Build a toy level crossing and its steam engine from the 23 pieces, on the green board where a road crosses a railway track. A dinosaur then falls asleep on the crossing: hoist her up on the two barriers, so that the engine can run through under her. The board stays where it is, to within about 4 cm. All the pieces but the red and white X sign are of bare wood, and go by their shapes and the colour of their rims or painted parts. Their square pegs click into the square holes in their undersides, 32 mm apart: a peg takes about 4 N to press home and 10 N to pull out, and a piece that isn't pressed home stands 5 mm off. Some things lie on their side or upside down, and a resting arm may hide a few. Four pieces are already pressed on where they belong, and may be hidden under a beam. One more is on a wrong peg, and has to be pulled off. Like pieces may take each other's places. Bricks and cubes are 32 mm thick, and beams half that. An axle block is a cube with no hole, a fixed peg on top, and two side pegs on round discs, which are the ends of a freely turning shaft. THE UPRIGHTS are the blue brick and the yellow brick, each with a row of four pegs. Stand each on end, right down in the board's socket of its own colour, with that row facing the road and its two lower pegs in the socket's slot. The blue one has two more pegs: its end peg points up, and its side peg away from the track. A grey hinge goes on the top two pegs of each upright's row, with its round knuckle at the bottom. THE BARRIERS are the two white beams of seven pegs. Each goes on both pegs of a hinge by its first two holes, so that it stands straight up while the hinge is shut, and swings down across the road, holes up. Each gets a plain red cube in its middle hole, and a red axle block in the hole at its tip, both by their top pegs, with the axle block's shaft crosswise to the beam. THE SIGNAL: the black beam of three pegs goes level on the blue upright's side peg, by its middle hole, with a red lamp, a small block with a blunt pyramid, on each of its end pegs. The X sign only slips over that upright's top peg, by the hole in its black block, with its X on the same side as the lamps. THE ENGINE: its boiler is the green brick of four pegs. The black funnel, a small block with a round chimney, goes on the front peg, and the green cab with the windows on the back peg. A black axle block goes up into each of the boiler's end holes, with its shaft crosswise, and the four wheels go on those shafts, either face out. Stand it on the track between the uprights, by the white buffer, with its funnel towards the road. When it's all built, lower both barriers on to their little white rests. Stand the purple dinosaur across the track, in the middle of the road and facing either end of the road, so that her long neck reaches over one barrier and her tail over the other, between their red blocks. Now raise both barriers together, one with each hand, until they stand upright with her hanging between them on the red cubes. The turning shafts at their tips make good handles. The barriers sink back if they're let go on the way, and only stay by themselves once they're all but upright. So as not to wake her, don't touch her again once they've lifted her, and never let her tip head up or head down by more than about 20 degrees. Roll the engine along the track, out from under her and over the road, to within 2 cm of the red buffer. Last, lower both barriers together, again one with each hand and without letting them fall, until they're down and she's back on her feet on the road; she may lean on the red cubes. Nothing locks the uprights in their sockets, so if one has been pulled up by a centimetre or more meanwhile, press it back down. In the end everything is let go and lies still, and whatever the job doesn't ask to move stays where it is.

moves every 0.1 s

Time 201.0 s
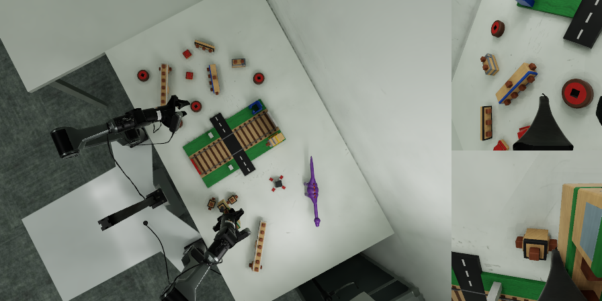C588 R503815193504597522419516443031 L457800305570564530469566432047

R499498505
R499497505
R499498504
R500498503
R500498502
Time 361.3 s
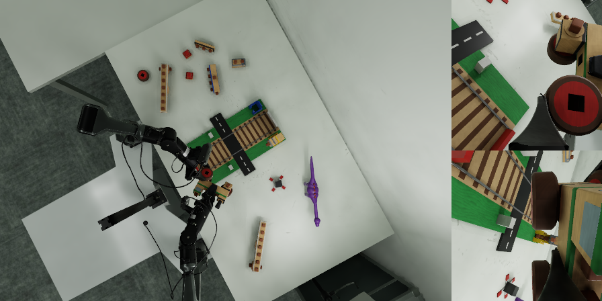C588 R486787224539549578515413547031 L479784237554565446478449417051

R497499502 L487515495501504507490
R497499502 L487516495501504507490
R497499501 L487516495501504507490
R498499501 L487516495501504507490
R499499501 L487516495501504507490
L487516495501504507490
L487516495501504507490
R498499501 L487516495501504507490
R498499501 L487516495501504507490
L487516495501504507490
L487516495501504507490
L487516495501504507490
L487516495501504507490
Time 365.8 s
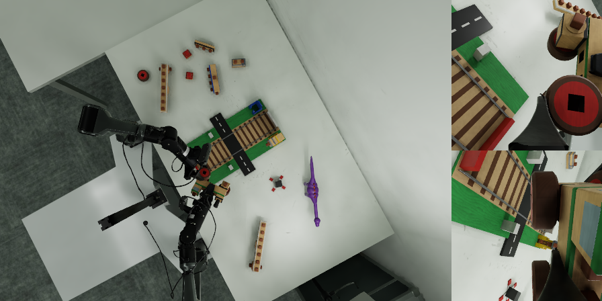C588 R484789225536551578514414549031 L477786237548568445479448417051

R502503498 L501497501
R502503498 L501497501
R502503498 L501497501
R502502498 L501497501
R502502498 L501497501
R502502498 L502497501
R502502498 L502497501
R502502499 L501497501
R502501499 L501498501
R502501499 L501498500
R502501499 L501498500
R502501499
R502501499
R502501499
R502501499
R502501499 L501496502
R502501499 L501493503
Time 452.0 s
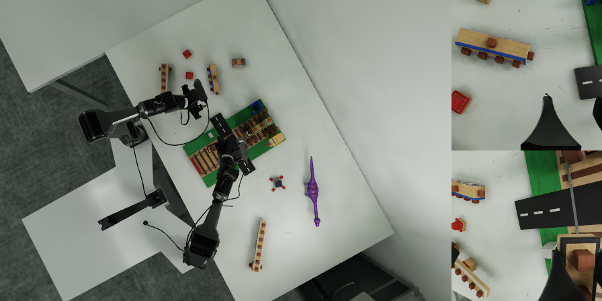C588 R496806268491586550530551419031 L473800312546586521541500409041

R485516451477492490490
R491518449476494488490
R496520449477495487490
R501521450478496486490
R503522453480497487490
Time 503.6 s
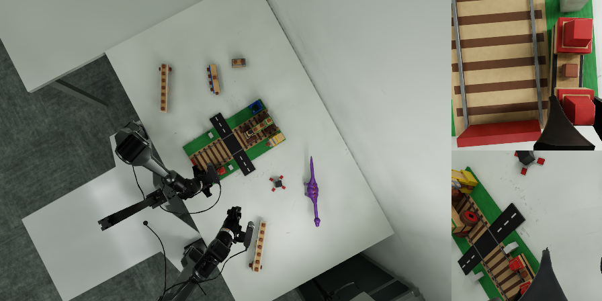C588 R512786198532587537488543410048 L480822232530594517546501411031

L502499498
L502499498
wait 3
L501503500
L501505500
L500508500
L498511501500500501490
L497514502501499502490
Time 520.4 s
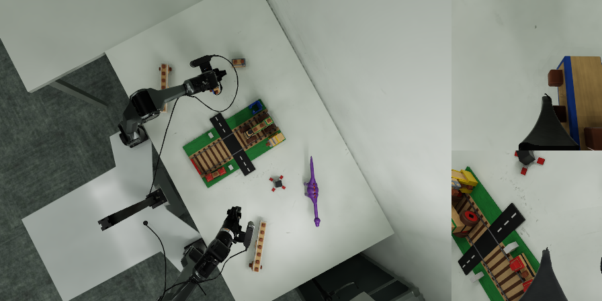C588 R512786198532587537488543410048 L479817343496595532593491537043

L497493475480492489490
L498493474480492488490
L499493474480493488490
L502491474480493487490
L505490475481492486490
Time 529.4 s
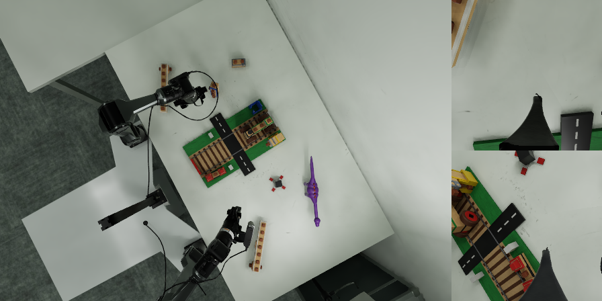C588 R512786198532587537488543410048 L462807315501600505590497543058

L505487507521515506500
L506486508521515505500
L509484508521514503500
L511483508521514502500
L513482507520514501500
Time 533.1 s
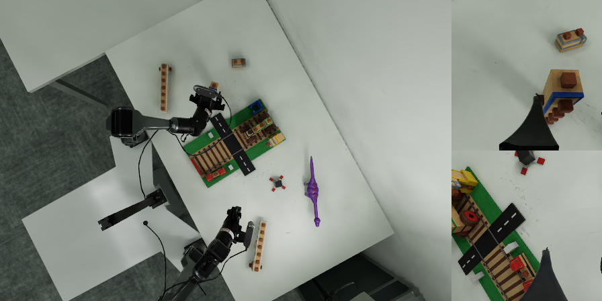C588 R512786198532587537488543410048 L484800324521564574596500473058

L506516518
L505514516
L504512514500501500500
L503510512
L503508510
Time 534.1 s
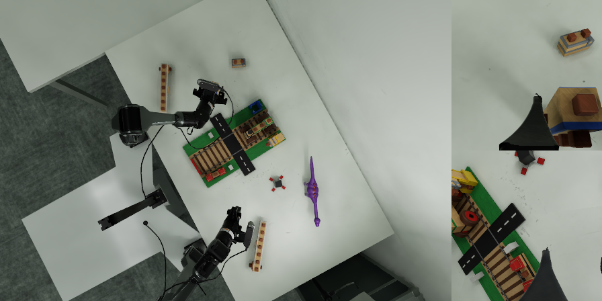C588 R512786198532587537488543410048 L486806331522564573596500471052

L500500501500499500460
L500500501500500500460
L500500501500500500470
L500500501500500500470
L500500501500500500469
L499489501
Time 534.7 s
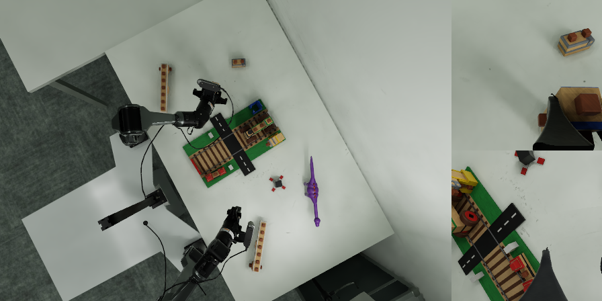C588 R512786198532587537488543410048 L486806331522564573596500472031

L498477501
L501461503499498499490
L503446505498495497490
L496452506492490495490
L488464505487488495490
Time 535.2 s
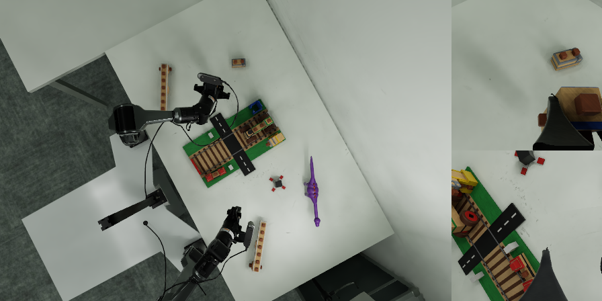C588 R512786198532587537488543410048 L488793333520567571597495477031

L482482501482486495490
L480492498480487495490
L482500494479487494490
L484503491479488494490
L486505488479489493490
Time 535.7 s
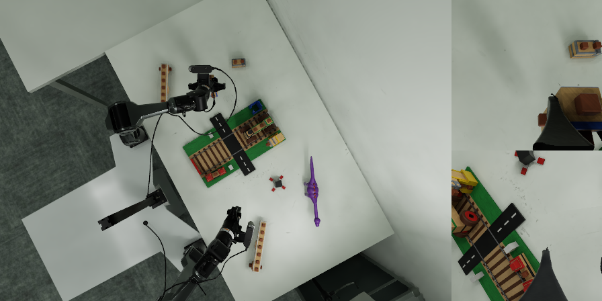C588 R512786198532587537488543410048 L481793333513583554599485500031

L488505487479489493490
L490505486480489492490
L492506485480489492490
L495505484480489491490
L497506483479490491490
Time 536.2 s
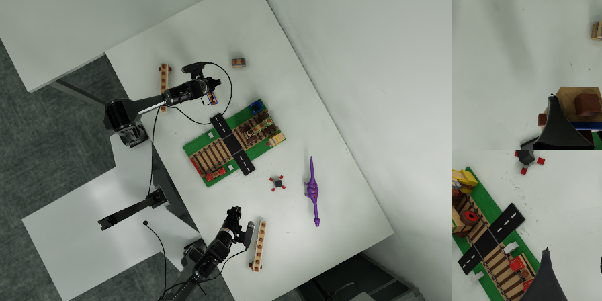C588 R512786198532587537488543410048 L478797330514594531595478523031

L498506483479490491490
L499506482480490491490
L499507482480489491490
L500507482480489491490
L502505483480488490490
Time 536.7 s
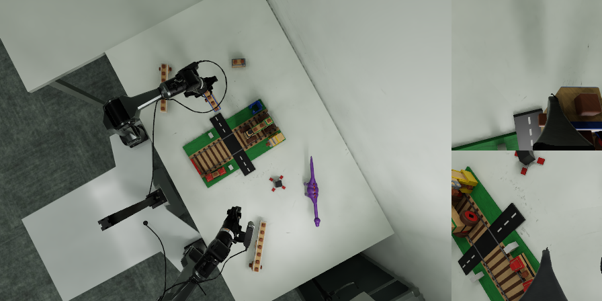C588 R512786198532587537488543410048 L476802325520598508586478546031

L505504484480488489490
L507504486481488489490
L509503488482488488490
L510504491482487488490
L510505492482486488490
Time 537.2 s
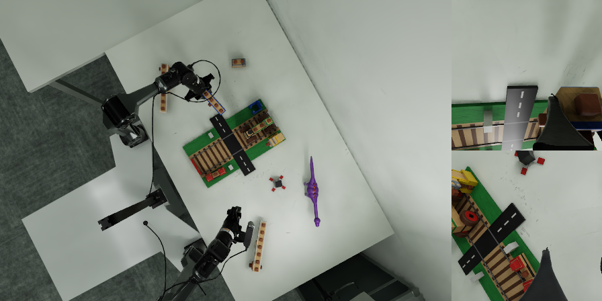C588 R512786198532587537488543410048 L478804321533594489572482567031

L511506494483486489490
L511506496483485489490
L511508499484484488490
L511509502485484488490
L509513505486483489490
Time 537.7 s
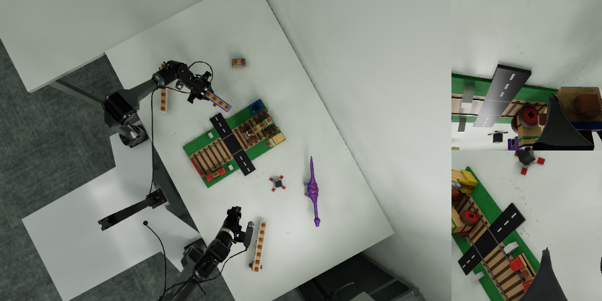C588 R512786198532587537488543410048 L480808321549584478553491584031

L508516507486482490490
L504523508489483492490
L502525507491485494490
L500524506494488496490
L500520505496490496490
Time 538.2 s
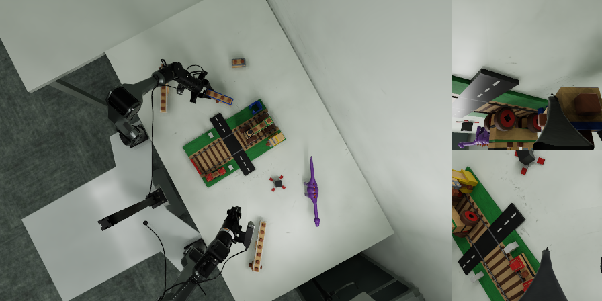C588 R512786198532587537488543410048 L480818324559578479533499594031

L499516502498494497490
L499513500499496499490
L499510499
L499508499
L499508498500498499490
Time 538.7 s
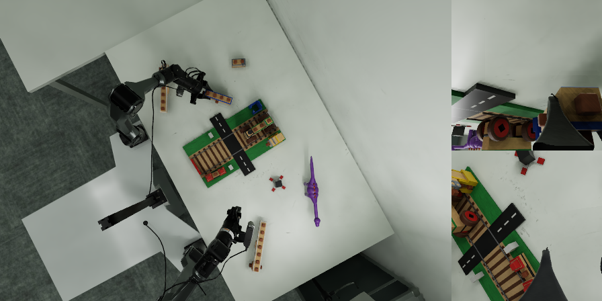C588 R512786198532587537488543410048 L479824325560578481529500596031

L499508498
L498508499499498500490
L499505499
L500503499
L501501498
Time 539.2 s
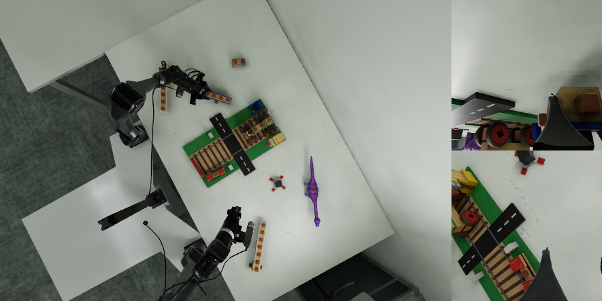C588 R512786198532587537488543410048 L478826325560578482528501596031

L501500498
L501499498
L501499498
L501499498
hold
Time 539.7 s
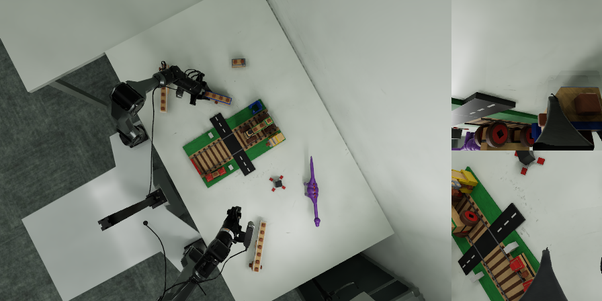C588 R512786198532587537488543410048 L478827325560578482527501596031

hold
hold
hold
L500504500
L500510500
L500512500
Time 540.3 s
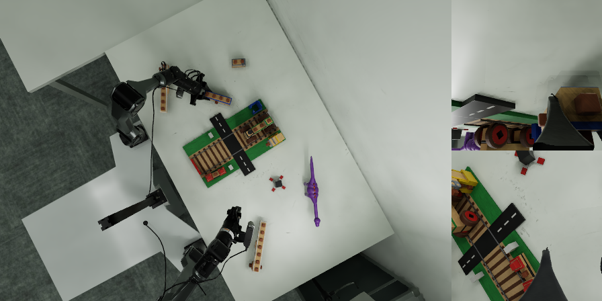C588 R512786198532587537488543410048 L478828325561577482527501596031

L499513499
L499509499
L499505500
L500503500500500500517
L500502499500500500517
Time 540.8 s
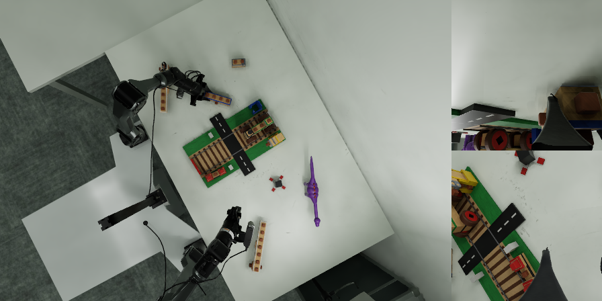C588 R512786198532587537488543410048 L478830325561577483527500596039

L500502499500500501515
L499503499
L499503500
L499502499
L499502499
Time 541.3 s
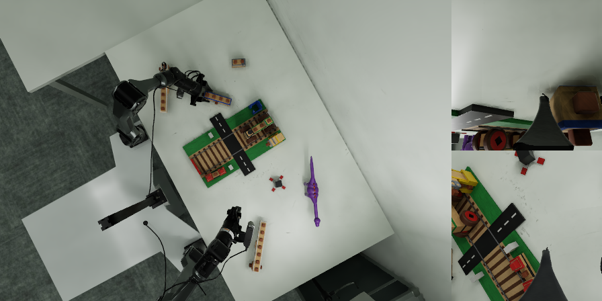C588 R512786198532587537488543410048 L478830325561577483527500596047

L491491501
L484481502499501500500
L482472504501503499500
L483465506502505498500
L492470506505509497500
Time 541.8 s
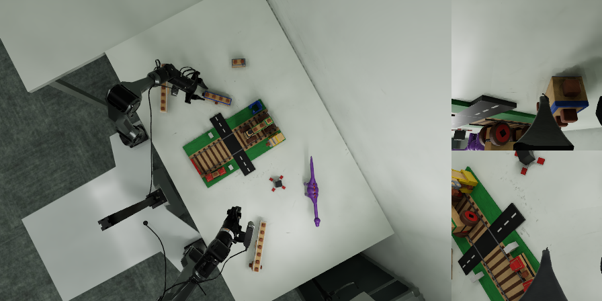C588 R512786198532587537488543410048 L473824326560578482529499596047

L499476507508512497500
L505481508511515496500
L507483508513517496500
L507484509514518495508
L507486509515518496508
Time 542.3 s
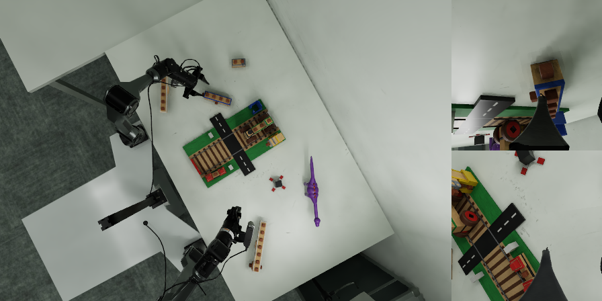C588 R512786198532587537488543410048 L474818330559579483546484587052

L508488509515519496505
L508489510515520497500
L508491510515520497500
L508492509515521497500
L509493509515521497500
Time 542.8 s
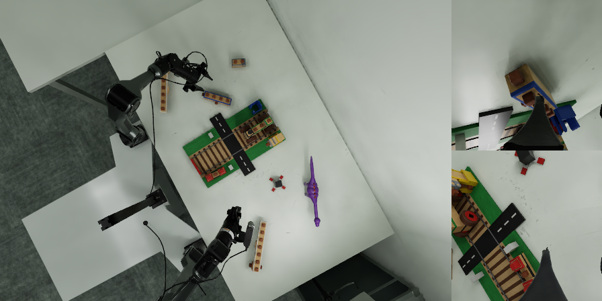C588 R512786198532587537488543410048 L477816336558580485564466569055

L510492509516521497500
L510493509516521498500
L510493509516522498500
L510493510516522498500
L510494510516522498500
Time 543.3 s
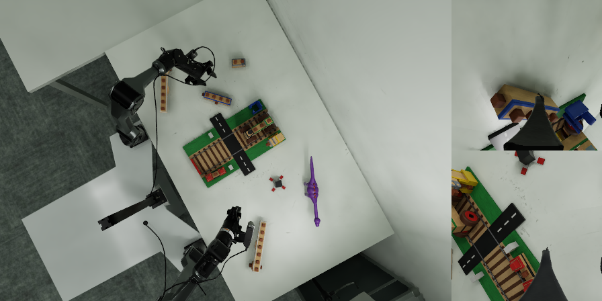C588 R512786198532587537488543410048 L481814340556582487578453540055

L510494510517522498500
L510494510517522498500
L510494510516522498500
L510494510516522498500
L510495510516522498500
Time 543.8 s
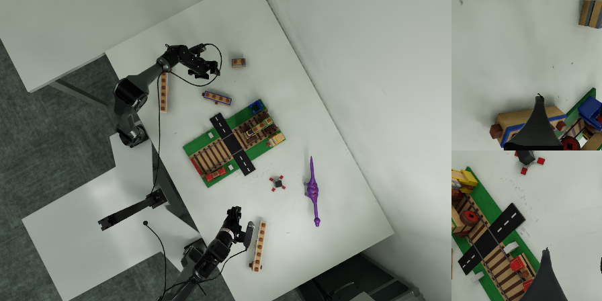C588 R512786198532587537488543410048 L484813345555583490584446506055

L510495510516522499500
L511495510517522499500
L511495509517522499500
L511495509517522499500
L511495510516522499500
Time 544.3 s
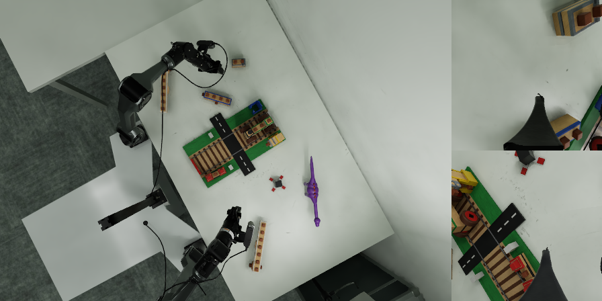C588 R512786198532587537488543410048 L488813350553585493580447471055

L511495511516522499500
L511496511516522499500
L511496510517522499500
L512496509517521500500
L512496510517521500500
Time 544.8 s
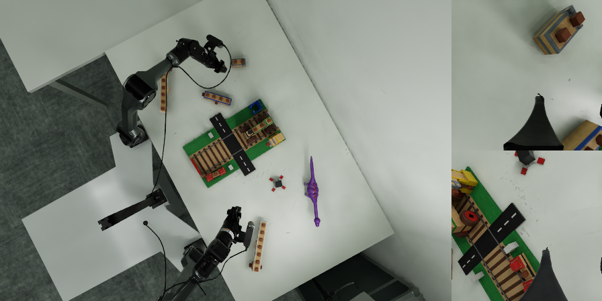C588 R512786198532587537488543410048 L493813354552586496567457440055

L513496510516521500500
L513497511516522500500
L513497511517522500500
L513497511517521500500
L514498510517521500500
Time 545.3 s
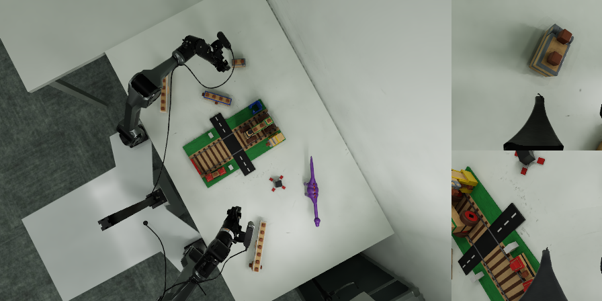C588 R512786198532587537488543410048 L498814358551586500547472416055

L514498509517521501500
L515499510517521501500
L515500510516520501500
L514500509514518500500
L512500508512515500500
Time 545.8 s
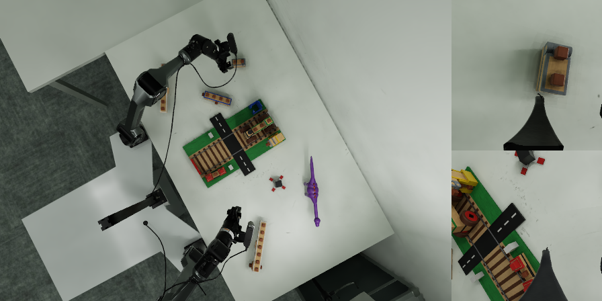C588 R512786198532587537488543410048 L503816361549587503523490403055

L510500506509511500500
L509500505507508499500
L509500505506506499500
L509500505506505499500
L509499505506504498500
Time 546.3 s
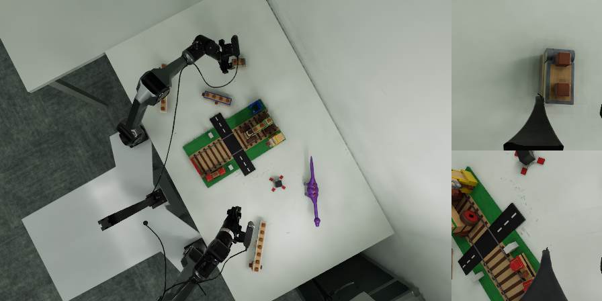C588 R512786198532587537488543410048 L505819362549587503513496401055

L507496505505503498500
L505494504504502498500
L504494504503501498500
L504493504502501498500
L504493503
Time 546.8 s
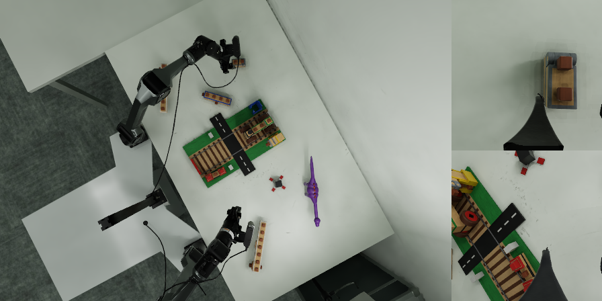C588 R512786198532587537488543410048 L506819363549587505511499401055

L503494503
L501497501
hold
hold
hold
L506507501
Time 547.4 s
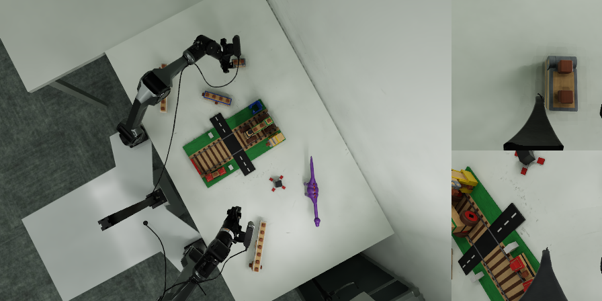C588 R512786198532587537488543410048 L507819363550586505510500401055

L511515502500501500500
L514521502
L514524500500502500500
L512521500
L511517501
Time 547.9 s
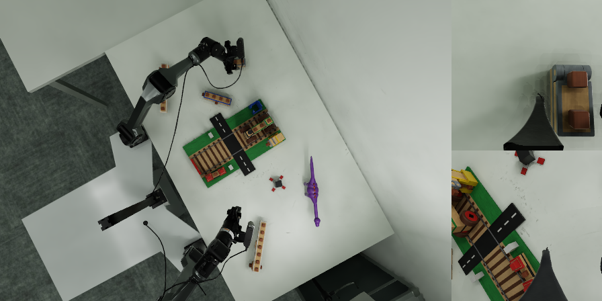C588 R512786198532587537488543410048 L511827364550587504509500400055

L509513501
L508510501
L505506500
L503503500
L502501499
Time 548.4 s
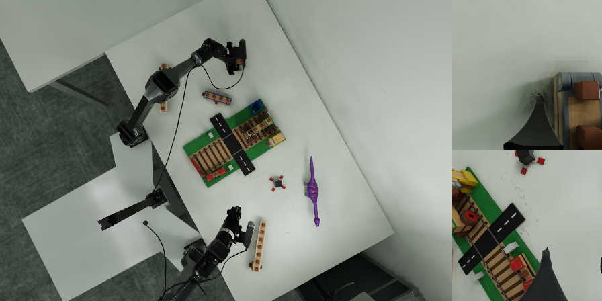C588 R512786198532587537488543410048 L513830364550586504508500400055

hold
L502501499499499500460
L501501500499499500460
L501501500499500500460
L500501499499500500470
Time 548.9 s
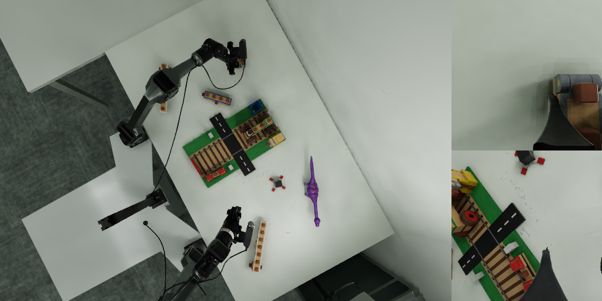C588 R512786198532587537488543410048 L514830364550586505508500400031

L499501499499500500470
L499501499499500500470
L498490498
L497479498
L492466488499504501490
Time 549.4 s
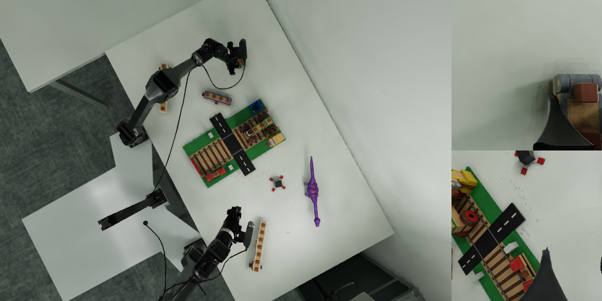C588 R512786198532587537488543410048 L514828363550586503508499400031

L488452481500507501490
L483454474502509501490
L478464469502510501490
L475474467502511501490
L474483464501512501490
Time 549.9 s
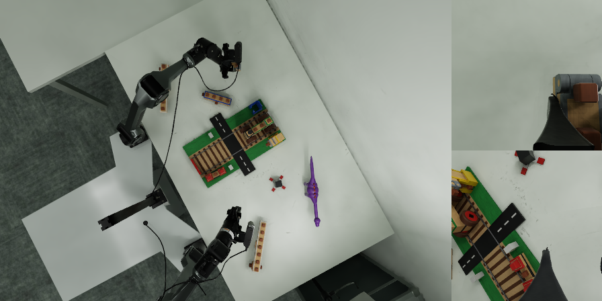C588 R512786198532587537488543410048 L506814353549587498498499400031

L474486463501512500490
L474488462501511499490
L483490474501508499490
L483493476502507498490
L480496474502507498490
